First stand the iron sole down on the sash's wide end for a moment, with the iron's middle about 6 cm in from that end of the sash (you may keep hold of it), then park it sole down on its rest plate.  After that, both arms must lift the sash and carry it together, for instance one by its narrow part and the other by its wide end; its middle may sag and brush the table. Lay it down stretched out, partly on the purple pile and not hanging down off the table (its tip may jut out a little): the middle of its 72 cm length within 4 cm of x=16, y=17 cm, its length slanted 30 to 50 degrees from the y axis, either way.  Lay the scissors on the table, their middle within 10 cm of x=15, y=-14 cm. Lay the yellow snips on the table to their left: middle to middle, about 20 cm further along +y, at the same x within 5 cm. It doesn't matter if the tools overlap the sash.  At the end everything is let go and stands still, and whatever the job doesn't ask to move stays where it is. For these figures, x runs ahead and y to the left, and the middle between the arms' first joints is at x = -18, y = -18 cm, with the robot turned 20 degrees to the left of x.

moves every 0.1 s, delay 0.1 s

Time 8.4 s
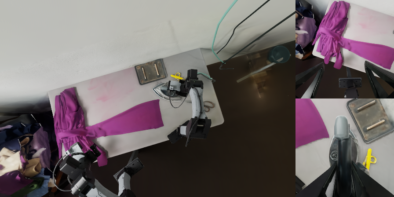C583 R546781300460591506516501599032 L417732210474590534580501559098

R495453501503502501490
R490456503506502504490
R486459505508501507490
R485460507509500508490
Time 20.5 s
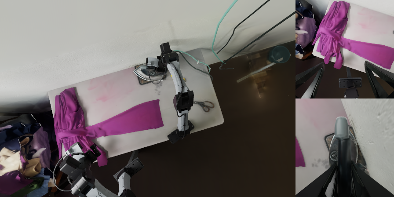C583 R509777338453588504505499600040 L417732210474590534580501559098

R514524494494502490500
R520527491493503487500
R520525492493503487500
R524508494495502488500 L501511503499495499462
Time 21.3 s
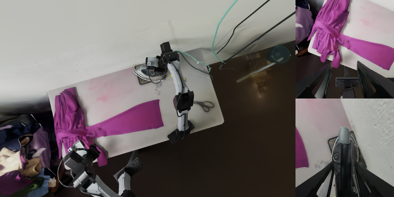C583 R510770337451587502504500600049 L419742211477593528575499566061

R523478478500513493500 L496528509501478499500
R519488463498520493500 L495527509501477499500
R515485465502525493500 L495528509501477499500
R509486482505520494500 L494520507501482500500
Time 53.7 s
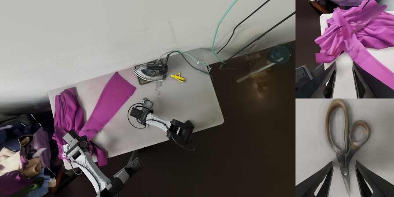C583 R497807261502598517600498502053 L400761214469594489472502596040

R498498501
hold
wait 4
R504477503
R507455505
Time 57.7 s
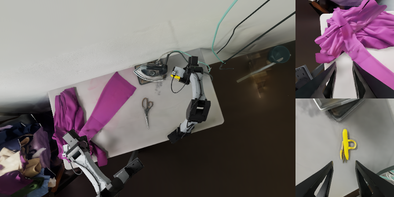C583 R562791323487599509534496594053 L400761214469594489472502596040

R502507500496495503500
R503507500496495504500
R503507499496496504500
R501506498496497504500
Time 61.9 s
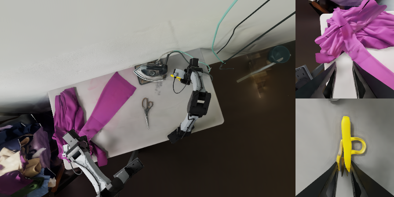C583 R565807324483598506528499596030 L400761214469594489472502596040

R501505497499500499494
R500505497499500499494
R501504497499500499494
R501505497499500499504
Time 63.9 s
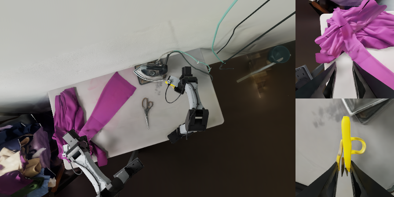C583 R551793305483598504542503591030 L400761214469594489472502596040

R469484476503513498500
R476484484504512498500
R476486487505514499500
R474488486505517498500
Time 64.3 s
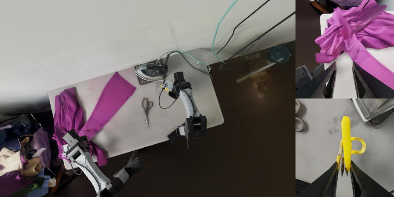C583 R542791297484599505549504587030 L400761214469594489472502596040

R467489481504518498500
R473488488505516499500
R475489491506517500500
R473490490506518500500
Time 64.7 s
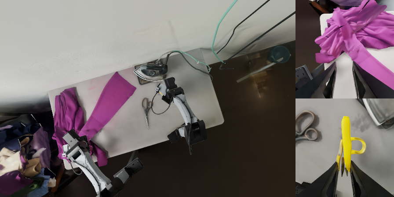C583 R532791289486599505558504581030 L400761214469594489472502596040

R466491486506518499500
R471490491506515500500
R472490492506517500500
R471490492506518501500
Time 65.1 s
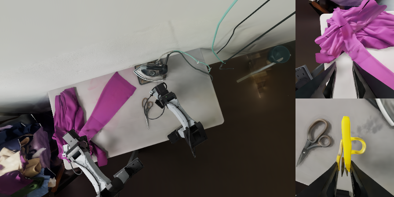C583 R521791282489599506567503574030 L400761214469594489472502596040

R465491488506518501500
R470491492506515501500
R470491493506516501500
R468492494506517501500
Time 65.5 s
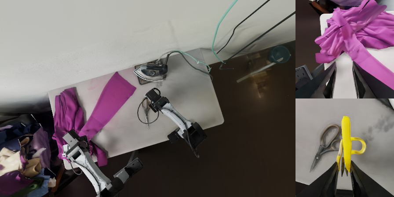C583 R512791276490599507574502568030 L400761214469594489472502596040

R460492491506517501500
R465489497507515502500
R464488498508516503500
R463488496508517503500
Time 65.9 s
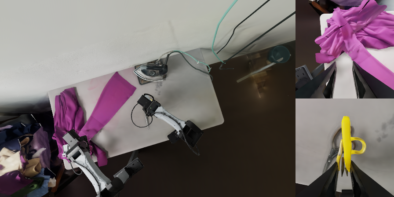C583 R503793270494599508580501560030 L400761214469594489472502596040

R456489491507517503500
R464489494507515503500
R465489495506516503500
R465489493506517502500
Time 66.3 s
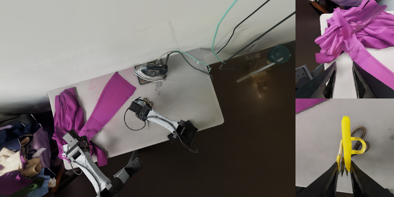C583 R492793264494599510586500551030 L400761214469594489472502596040

R458489489506517502500
R466489491506514502500
R468490491506515502500
R467490491506516501500
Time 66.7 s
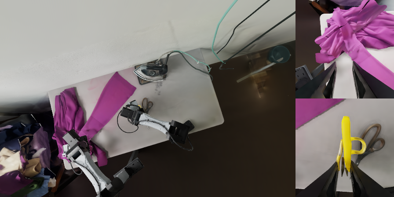C583 R480794258496599511592499540030 L400761214469594489472502596040

R460490487506516501500
R467490490506513502500
R470490489506514502500
R470490489506515501500
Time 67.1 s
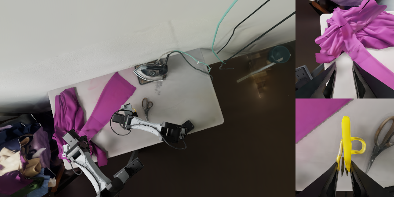C583 R470794253497599512595499531030 L400761214469594489472502596040

R462490486506515501500
R469491489506512501500
R471491488505513501500
R472491488505514500500
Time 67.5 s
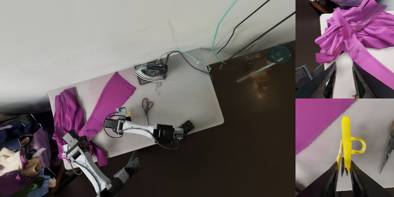C583 R459795247498599512598499521030 L400761214469594489472502596040

R464492485506515500500
R472492488506512500500
R481501490506511499500
R489507495505510498500
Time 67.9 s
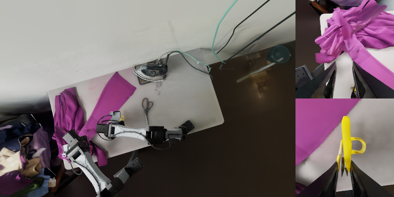C583 R448796240499599513599500510030 L400761214469594489472502596040

R488510498506509499500
R490511500506506500500
R494507501506504501500
R494504503506503503500
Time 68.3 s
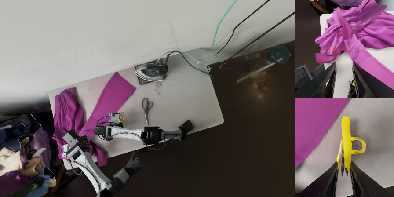C583 R446802239504599513600496504030 L400761214469594489472502596040

R494503504506502503500
R495505504506501502500
R495503504506501502500
R496503504506501502500
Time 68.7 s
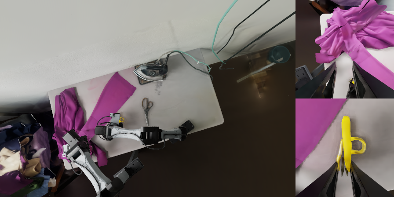C583 R445805239502599513600497503030 L400761214469594489472502596040

R497504504505501501500
R497504504505500501500
R496504504505500501500
R497502504505500501500
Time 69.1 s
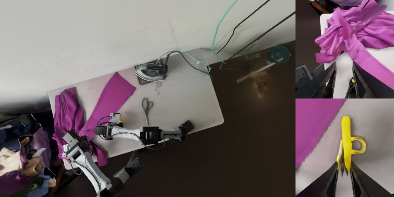C583 R446806239502599513600497502030 L400761214469594489472502596040

R497501503505500501500
R498501503505500501500
R498501503504500501500
R498501502504500500522
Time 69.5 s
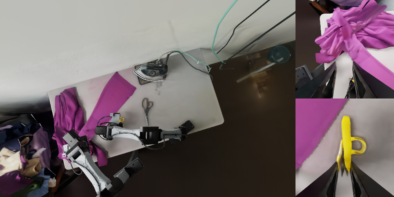C583 R445807239502599515600498503030 L400761214469594489472502596040

R498500501503501500522
R499499502503501500514
R498497502503500501500
R498497502503500501500
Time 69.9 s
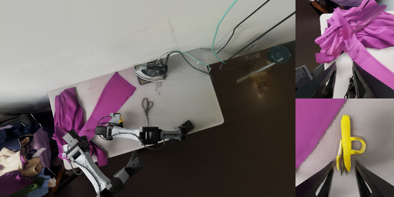C583 R445807240502599515600498502051 L400761214469594489472502596040

R498498502
R498498501
R499498501
R499498501
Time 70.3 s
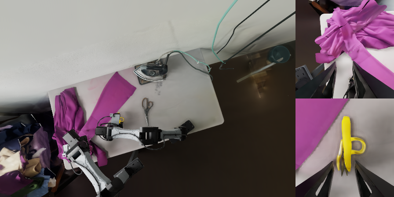C583 R445807240502598517600498502051 L400761214469594489472502596040

R499498501
R499498500
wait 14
R502476500
R504453499
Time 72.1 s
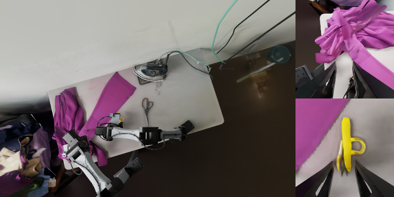C583 R445807240502598518600498502051 L400761214469594489472502596040

R515435498
R528423497
R542423496
R549428495
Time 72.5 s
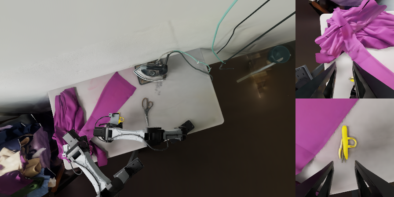C583 R447790240498598518600501502051 L400761214469594489472502596040

R541457496500500495500
R531483497500500493500
R519502498500500493500
R514507498500500494500
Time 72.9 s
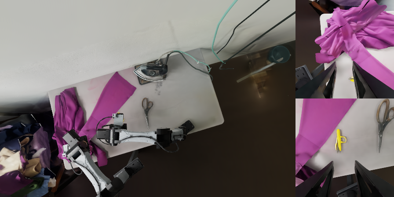C583 R455774239496598518600503502051 L400761214469594489472502596040

R511506499500500495500
R508503499500500497500
R504500500
hold
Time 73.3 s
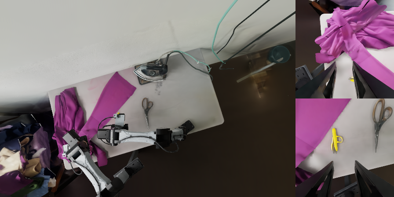C583 R457776239501598518600498502051 L400761214469594489472502596040

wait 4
R500498500
R500498500
R499498500
R499498500
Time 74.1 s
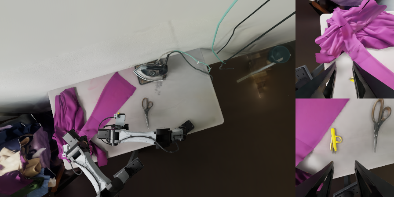C583 R458776239502598518600498502051 L400761214469594489472502596040

R499498500
hold
hold
hold
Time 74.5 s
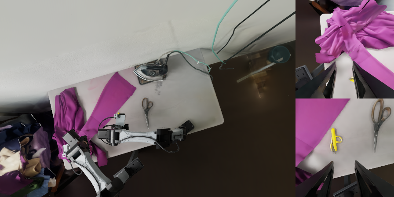C583 R458775239501598518600498502051 L400761214469594489472502596040

hold
hold
hold
hold
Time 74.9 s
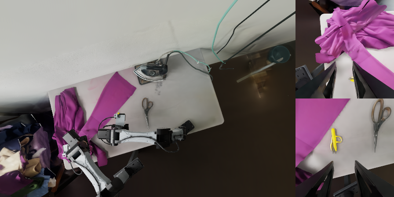C583 R458775239501598518600498502051 L400761214469594489472502596040

hold
hold
hold
hold
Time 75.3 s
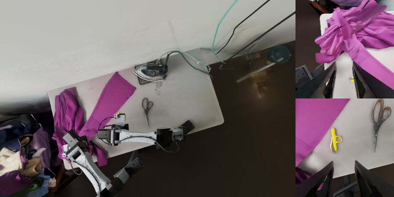C583 R458775238501598518600498502051 L400761214469594489472502596040

hold
hold
hold
hold
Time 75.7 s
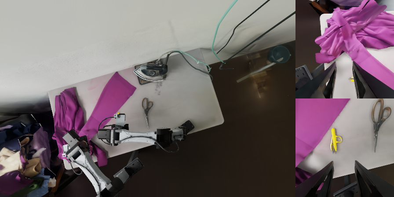C583 R458775238501598518600498502051 L400761214469594489472502596040

done
